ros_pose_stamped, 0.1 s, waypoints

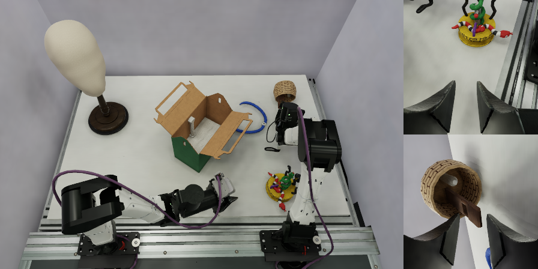R 549 -375 45, 81 -42 -41, -39 15 -91, 38. L 136 -113 109, 37 -90 -21, -93 -38 -1, 30. Camera -154 3 952, 53 -1 -85, -1 -100 1
right_pose: {position: {x: 0.5488, y: -0.3753, z: 0.0451}, orientation: {x: -0.452, y: 0.708, z: -0.469, w: 0.272}}
right_gripper: {position: 0.0378}
left_pose: {position: {x: 0.1356, y: -0.1132, z: 0.1086}, orientation: {x: 0.644, y: -0.436, z: 0.523, w: 0.347}}
left_gripper: {position: 0.0298}

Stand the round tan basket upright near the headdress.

right_pose: {position: {x: 0.5565, y: -0.3772, z: 0.0404}, orientation: {x: -0.442, y: 0.715, z: -0.469, w: 0.268}}
right_gripper: {position: 0.0375}
left_pose: {position: {x: 0.1364, y: -0.1127, z: 0.1077}, orientation: {x: 0.645, y: -0.434, z: 0.525, w: 0.347}}
left_gripper: {position: 0.0302}
